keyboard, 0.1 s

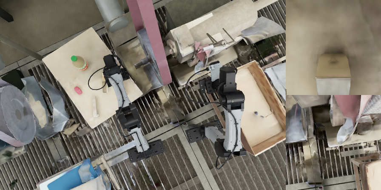R 317 1168 160, -14 88 45, 95 -1 32, 98. L -144 1448 192, 1 100 -2, 92 0 39, 84. Camera 1487, 0 100 7, 100 0 0

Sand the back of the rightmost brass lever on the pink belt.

-
